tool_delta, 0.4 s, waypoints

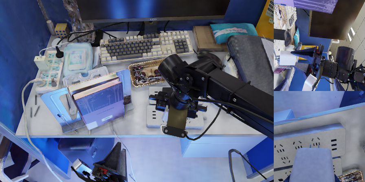R 106 580 321, -9 98 17, -97 -12 20, 48. L -47 529 176, 33 -7 94, -16 -99 -2, 53. Camera 718, -1 82 57, 100 1 0

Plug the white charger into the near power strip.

R481494523511492481455 L500500500500500500501
